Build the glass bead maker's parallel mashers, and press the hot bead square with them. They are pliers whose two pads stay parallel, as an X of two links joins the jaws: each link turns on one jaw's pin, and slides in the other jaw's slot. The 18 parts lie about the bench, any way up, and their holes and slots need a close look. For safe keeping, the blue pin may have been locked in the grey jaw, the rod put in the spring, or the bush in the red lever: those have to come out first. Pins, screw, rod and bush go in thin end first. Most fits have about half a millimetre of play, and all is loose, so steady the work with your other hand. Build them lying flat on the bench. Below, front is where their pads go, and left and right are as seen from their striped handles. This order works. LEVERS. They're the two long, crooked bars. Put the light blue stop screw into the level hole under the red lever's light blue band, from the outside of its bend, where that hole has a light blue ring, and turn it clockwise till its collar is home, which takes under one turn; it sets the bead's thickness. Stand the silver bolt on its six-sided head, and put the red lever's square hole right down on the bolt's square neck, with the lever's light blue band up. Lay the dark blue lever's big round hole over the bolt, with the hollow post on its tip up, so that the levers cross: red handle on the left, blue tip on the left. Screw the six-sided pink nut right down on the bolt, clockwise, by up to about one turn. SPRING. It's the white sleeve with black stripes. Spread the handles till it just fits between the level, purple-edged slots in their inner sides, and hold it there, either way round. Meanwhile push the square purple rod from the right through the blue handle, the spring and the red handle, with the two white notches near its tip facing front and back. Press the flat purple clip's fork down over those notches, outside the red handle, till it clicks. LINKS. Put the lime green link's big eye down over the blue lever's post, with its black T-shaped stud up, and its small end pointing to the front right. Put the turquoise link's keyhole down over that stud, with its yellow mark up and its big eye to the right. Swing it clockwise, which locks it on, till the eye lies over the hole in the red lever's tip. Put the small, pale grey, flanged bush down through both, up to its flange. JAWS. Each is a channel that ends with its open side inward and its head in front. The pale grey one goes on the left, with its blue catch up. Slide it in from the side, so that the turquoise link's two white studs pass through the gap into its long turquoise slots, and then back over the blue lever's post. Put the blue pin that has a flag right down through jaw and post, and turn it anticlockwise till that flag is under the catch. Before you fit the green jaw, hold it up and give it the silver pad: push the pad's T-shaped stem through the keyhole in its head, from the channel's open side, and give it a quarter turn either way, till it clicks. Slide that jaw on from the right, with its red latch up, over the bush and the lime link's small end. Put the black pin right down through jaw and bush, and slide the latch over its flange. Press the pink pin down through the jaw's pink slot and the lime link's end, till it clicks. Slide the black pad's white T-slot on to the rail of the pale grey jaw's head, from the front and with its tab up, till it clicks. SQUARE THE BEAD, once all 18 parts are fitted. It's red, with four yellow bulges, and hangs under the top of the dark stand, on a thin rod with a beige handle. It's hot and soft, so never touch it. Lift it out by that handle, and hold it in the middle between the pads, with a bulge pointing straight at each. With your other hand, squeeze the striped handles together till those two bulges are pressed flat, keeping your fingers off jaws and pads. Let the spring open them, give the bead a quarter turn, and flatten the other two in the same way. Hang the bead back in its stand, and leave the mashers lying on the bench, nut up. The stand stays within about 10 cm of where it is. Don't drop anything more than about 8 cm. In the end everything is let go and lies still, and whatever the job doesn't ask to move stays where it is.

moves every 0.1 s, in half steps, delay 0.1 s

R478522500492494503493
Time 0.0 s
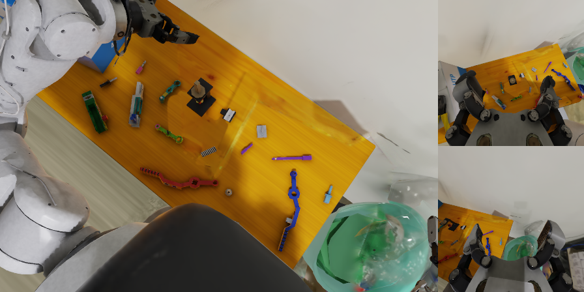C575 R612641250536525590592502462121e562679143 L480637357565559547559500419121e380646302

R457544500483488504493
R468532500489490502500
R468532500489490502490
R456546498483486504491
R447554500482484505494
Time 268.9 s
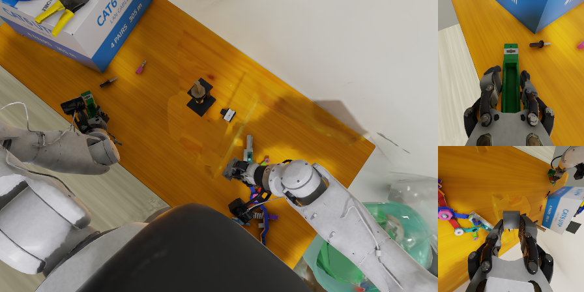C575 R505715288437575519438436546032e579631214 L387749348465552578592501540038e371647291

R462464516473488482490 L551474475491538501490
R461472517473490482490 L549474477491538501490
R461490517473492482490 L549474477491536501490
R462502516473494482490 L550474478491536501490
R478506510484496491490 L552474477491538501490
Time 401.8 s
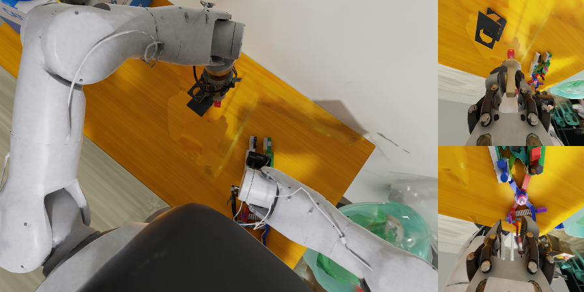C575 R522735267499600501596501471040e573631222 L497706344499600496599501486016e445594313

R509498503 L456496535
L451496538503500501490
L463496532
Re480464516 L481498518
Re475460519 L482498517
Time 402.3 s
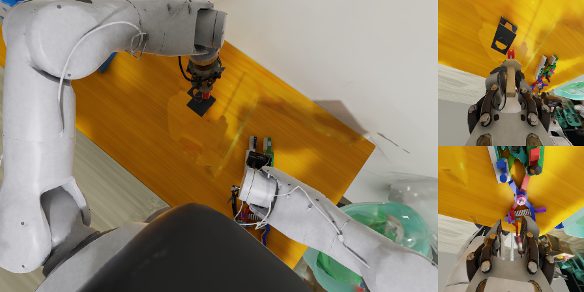C575 R523735267499600501596501471040e571626224 L488705350499600497599501485016e440593314

R507498503 L481498515
L479500519500500500490
L484500516
Re477468516 L487500513
Re473464518 L487500509
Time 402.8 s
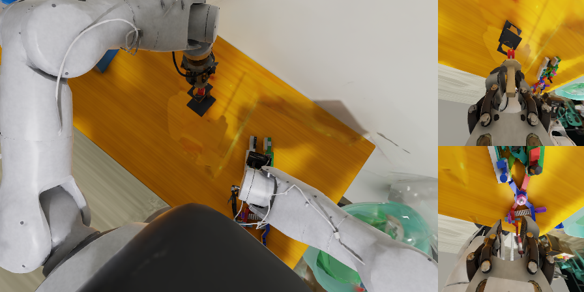C575 R523735267499600501596501471040e569622226 L484705353499600496599501485016e438593314

R506500501 L487500509
L488500511
L489498509
Re481478511 L494498509
Re481478511 L496498505
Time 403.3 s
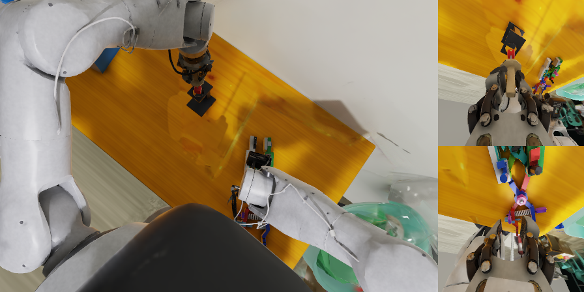C575 R523735267500600501596501471040e566618228 L482705355499600496599501485016e437594315

R506498501 L498500504e491504504
L498500504
hold
hold
hold
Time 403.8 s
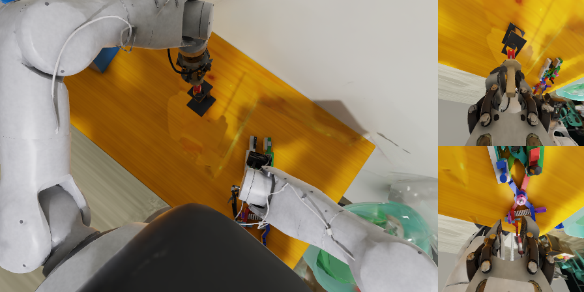C575 R523734267500600501596500471040e564616229 L481705355499600496599501485016e436594315

hold
hold
hold
L500514500
L500526500
L499534498502502499490
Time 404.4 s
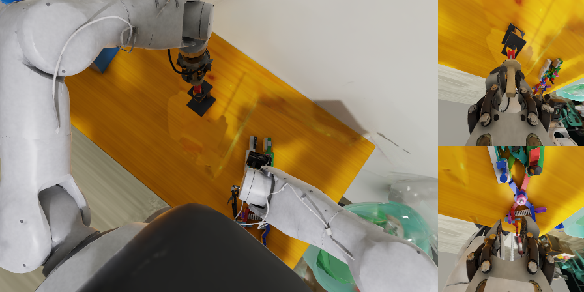C575 R523734267500600501596500471040e564616229 L481707356499600497599501485016e436595316

L502532499
L501532497
L501534497
L502534499
L503534498
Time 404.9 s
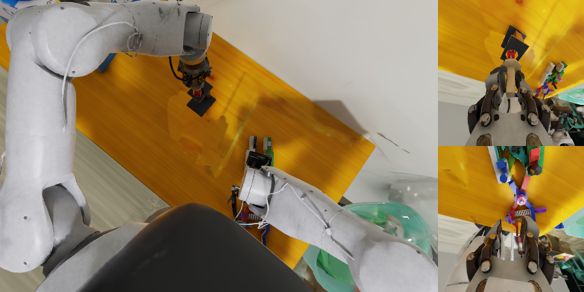C575 R523734267500600501596500471040e564616229 L481715356499600497599500484016e437600317

L502532499502500499490e494526509
L501532497e492526510
L501532497
L502528499
L502522499
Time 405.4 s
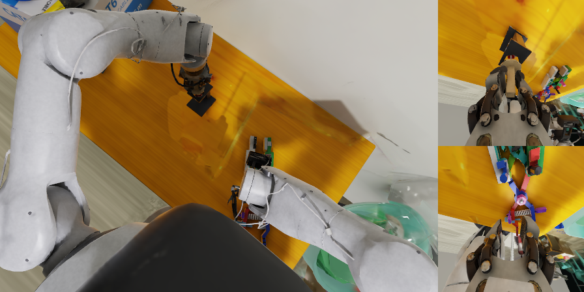C575 R523734267500600501596500471039e564616229 L481723356500600498599500485016e438606319

L503516498
L504514499
L504512499502500499490
L502512499
L501512497
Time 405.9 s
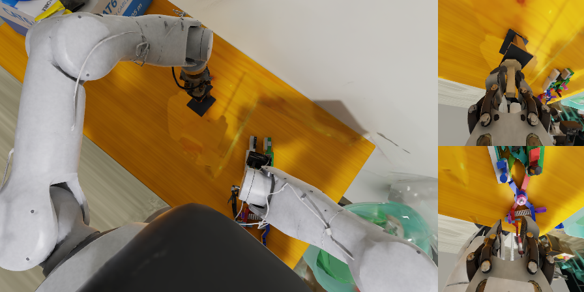C575 R523734267500600501596500471039e564616229 L481727356500600499599500485016e438608320

L502510499
L503506501
L504502499
L503500498
hold
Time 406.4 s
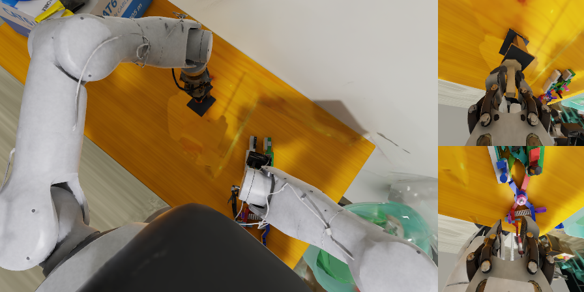C575 R523734267500600501596500471039e564616229 L481728356500600499599500485016e439609320

hold
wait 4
R501506519 L502500499500500500514
R502512539
R506516559 L500500500500500500513
R508520567 L498498501500500500505
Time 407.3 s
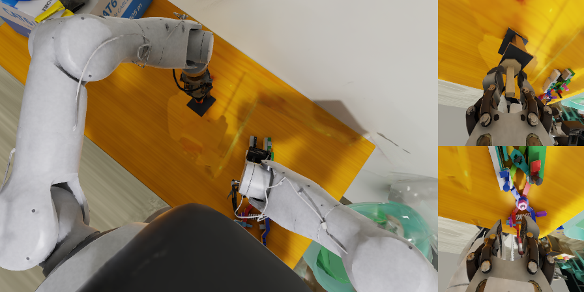C575 R523736273500600501596501471039e561617231 L481729355500600499599500484028e439609320

R506514549
R505512540 L498476504
R505514543 L498454504
R506510530 L499446506
R503504508 L498452504
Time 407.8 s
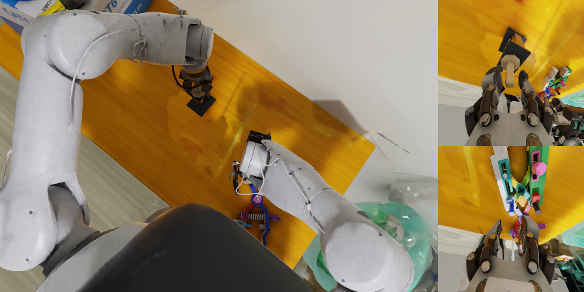C575 R525739285500600501596501471039e555622236 L482723355500600498599499484031e438606319

L497462502
L497478502
L497482502e484494501
L494482502e483494499
L503480501
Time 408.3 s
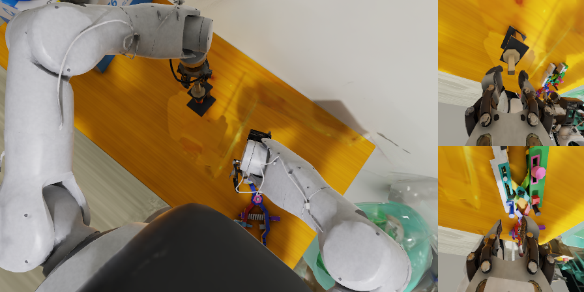C575 R525739285500600501596500471039e555622236 L481716356500600499599500484031e435601318

L500484500
L498486501
Re508510497 L498486501
Re508510497 L497486502
R497500502 L497488502
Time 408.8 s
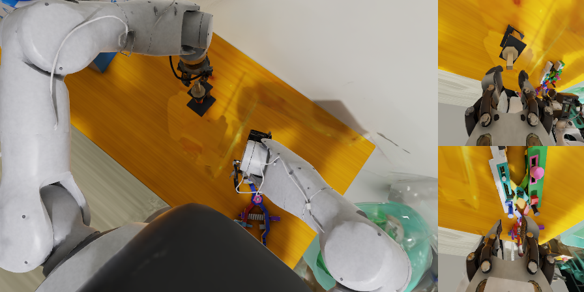C575 R525740285500600501596500471039e555623236 L482712355500600498599499484031e434599318

L497494502
L496498501
L496500501
L495500503
L495500503
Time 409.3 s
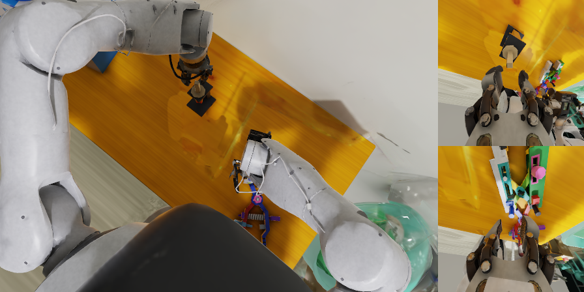C575 R525740285500600501596500471039e556623236 L482711355500600498599499484031e433599317

L497500502
hold
hold
R500514500500502500490
R500526500500504500490
R499522498499502498494
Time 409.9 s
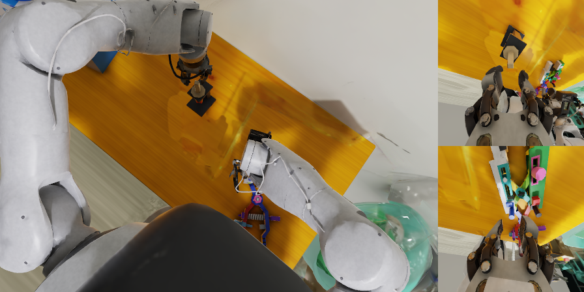C575 R525741286500600501595501470033e556625236 L481711355500600498599500484031e433599317

R499518498499500498494
R499518498502500499494
R501518497
R501512497
R502512499
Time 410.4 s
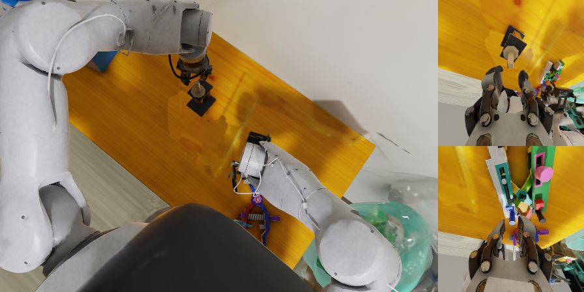C575 R524745285500600501595500469025e555628237 L481711356500600498599500484031e433599317

R503512501
R500514500
R500514500
R499510498500498500474e503514498
R500504500500498500474e503510498
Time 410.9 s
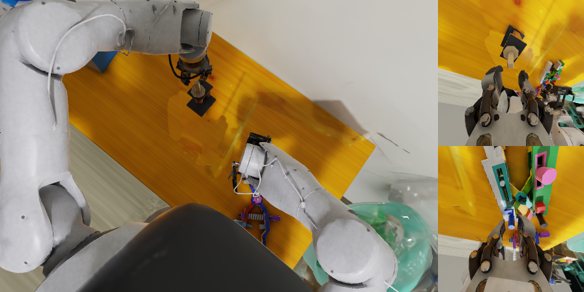C575 R525748285501600501595500469019e555630237 L481711356500600498599500484031e433599317

R497500499498500501487
R499500498500500500487
R498500501500500500487
hold
hold
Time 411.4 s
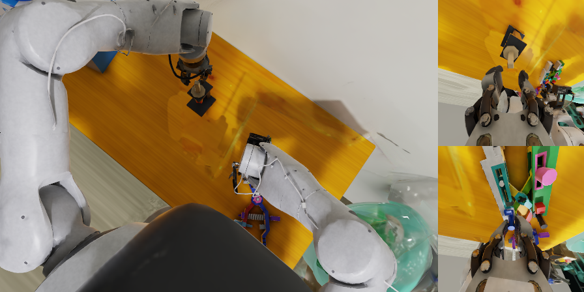C575 R525748285501600501595500469013e555631237 L481711356500600498599500484031e433599317

hold
hold
R499500498500490500504
R500500500500482500500
R502500499499478498500
R502500499499478498500
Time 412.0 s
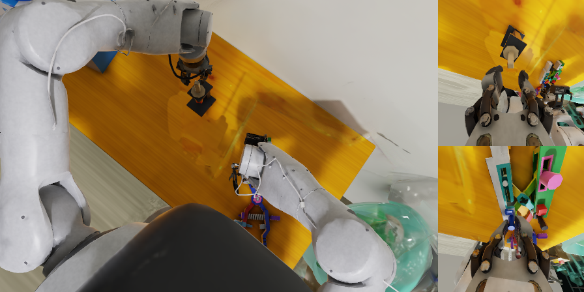C575 R525748285500600501598500478013e554631237 L481711356500600498599500484031e433599317

R502500499500478500500e502502499
R502500499500478500500e505504497
R502502499500488500500
hold
R502500499500498500514
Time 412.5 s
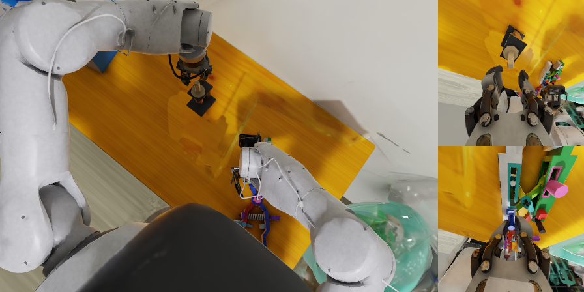C575 R525748286500600501600500494013e554630237 L481711356500600498599500484031e433599317

R502500499500498500509
hold
hold
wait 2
R502488499500500500506
R500476500500500500506
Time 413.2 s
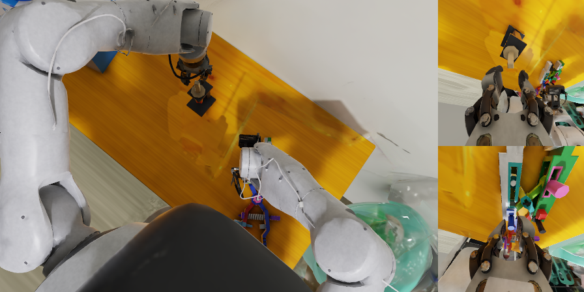C575 R525748285500600501600500495023e554630237 L481711356500600498599500484031e433599317

R499454503500502500507
R497440502e522470486
R498436504501500502505e523468484
R495438503
R498462504
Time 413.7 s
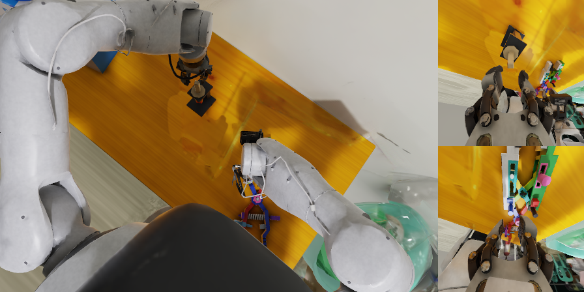C575 R525736285500600500600500494032e557623235 L481711356500600498599500484031e433599317

R498486504
hold
hold
hold
hold
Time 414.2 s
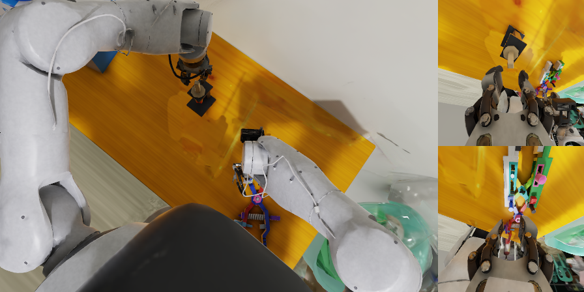C575 R525733285500600501600500494033e558620234 L481711356500600498599500484031e433599317

hold
hold
hold
hold
hold
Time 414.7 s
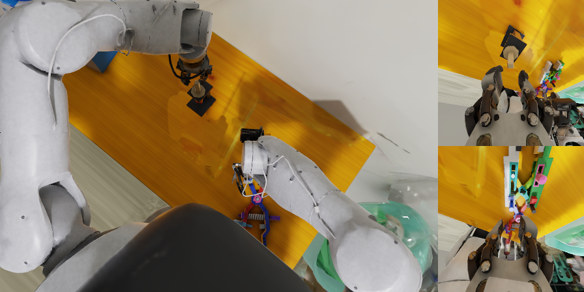C575 R525733285500600501600500494033e558620234 L481711356500600498599500484031e433599317

hold
hold
hold
hold
hold
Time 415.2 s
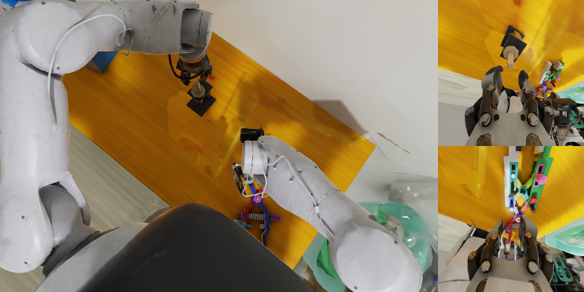C575 R525733285500600501600500494033e558620234 L481711356500600498599500484031e433599317

done
